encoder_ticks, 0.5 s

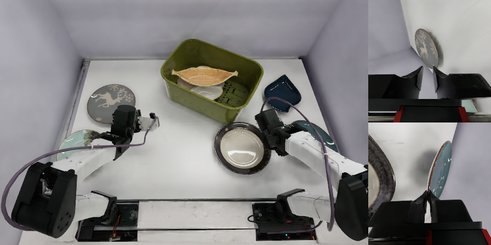R joints 17 72 39 -42 43 -7, 217 -364 87, 36 -61 -70, 18 -70 69, 6. L joints -17 75 32 4 -19 72, 349 285 98, 80 8 -60, -59 -13 -80, 28. Camera -108 43 854, 49 0 -87, -1 -100 0
2244,2866,2488,1567,2542,1967,6,1854,2896,2409,2095,1830,2862,28

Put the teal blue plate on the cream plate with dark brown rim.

2245,2850,2510,1568,2599,1955,0,1939,2925,2318,2253,1860,2934,29
